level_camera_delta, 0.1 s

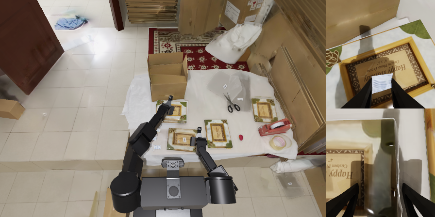R 259 1319 581, 3 90 44, 100 0 -8, 65. L 57 1244 829, 27 77 58, 91 -1 -41, 27. Camera 1344, 0 83 55, 100 0 0

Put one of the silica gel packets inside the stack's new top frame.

R500471503503499499501 L500500500500500500494
